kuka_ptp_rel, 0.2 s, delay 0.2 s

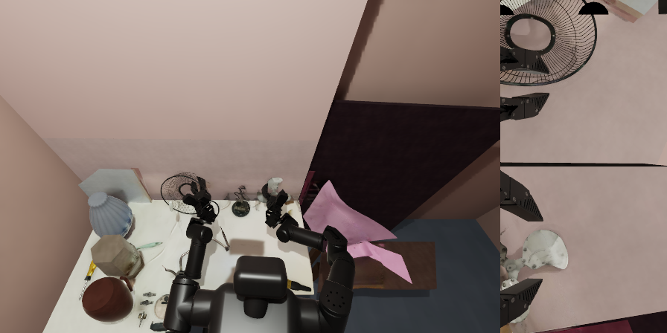R joints -65 -31 96 -87 -89 -34 -56, 678 -97 165, 97 -1 -26, -11 -93 -36, 97. L joints -14 13 -2 -109 48 11 46, 633 353 241, 89 41 -18, 44 -69 57, 35. Camera -97 23 1256, 65 2 -76, 6 -100 2

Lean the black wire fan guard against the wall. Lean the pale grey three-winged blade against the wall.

R: PTP_REL {A1 0.87, A2 0.10, A3 -1.24, A4 0.29, A5 0.45, A6 0.71, A7 0.14}
R: GRIP(96.9)
L: PTP_REL {A1 2.56, A2 0.47, A3 -0.70, A4 -4.11, A5 0.14, A6 -0.06, A7 2.12}
L: GRIP(36.1)
